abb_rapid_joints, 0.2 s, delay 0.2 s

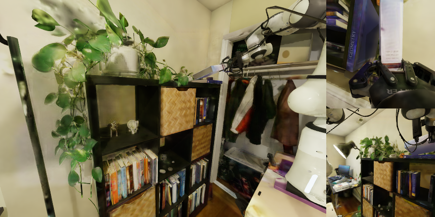R joints -41 -1 -6 -103 77 123 -11, 591 -378 141, 92 21 -32, 28 18 94, 52. Camera 66 683 -46, 77 -61 -19, -61 -79 2
MoveAbsJ [-40.5,-1.3,-6.5,-103.1,76.5,122.8,-10.6], vmax, fine, tool0;
g_MoveTo 52.2;

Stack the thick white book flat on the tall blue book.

MoveAbsJ [-42.3,-0.1,-9.2,-113.8,94.4,113.4,-26.8], vmax, fine, tool0;
g_MoveTo 12.4;
